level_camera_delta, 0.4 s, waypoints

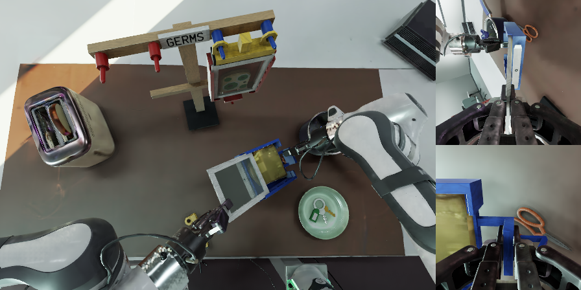R 269 657 71, -49 85 -21, 78 53 34, 12. L 32 478 -80, 64 54 54, -51 83 -23, 6. Camera 763, 2 99 15, 100 -2 0

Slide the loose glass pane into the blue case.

R493497494499499501488 L496506494501498494494
